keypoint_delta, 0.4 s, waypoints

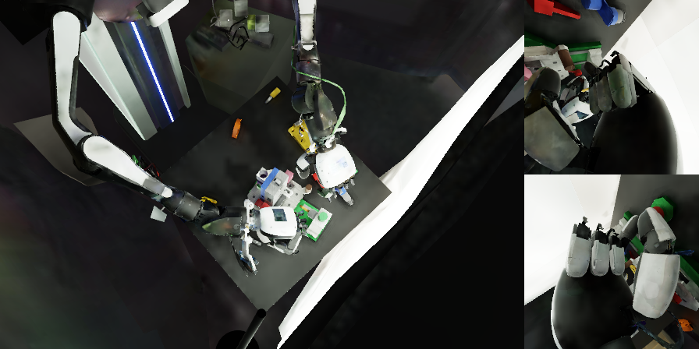R 65 1204 154, 26 97 5, -95 26 -17, 0, tips 38 85 65, 38 60 69, 22 74 5, 36 74 -9, 47 74 -25. L 135 1166 307, -57 69 -45, 70 12 -71, 39, tips 44 -104 76, 42 -38 79, 28 -73 16, 41 -70 3, 56 -67 -11. Camera 1244, 0 96 27, 100 0 0

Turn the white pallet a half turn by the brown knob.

R501510502498501502498501502 L495512495495501506502501500t500500500i500500500
